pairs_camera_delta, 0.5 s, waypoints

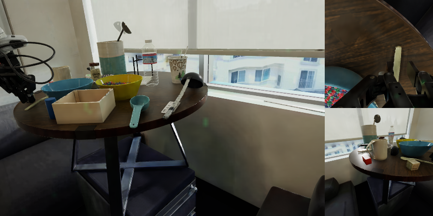R -467 -30 674, 11 80 59, -98 -2 20, 28. Camera 230, -6 -93 -37

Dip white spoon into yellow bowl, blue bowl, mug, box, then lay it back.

position x=+1 y=+23 z=+9 rotation rx=+0.0 ry=-0.1 rz=+0.0 grip=+1
